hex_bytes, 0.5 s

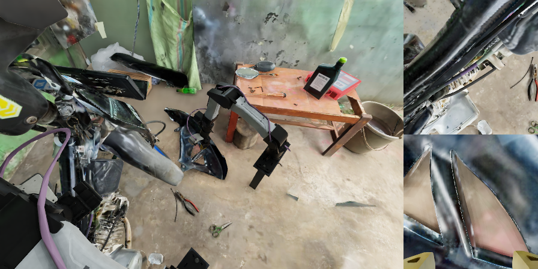R -17 1031 658, -34 92 -21, -64 -6 77, 49. L -308 457 103, -36 88 31, 64 0 76, 94. Camera 1151, 0 81 58, 100 0 0

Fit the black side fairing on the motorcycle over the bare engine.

7D48268BD83B7FC7A47FA800800800800800800000
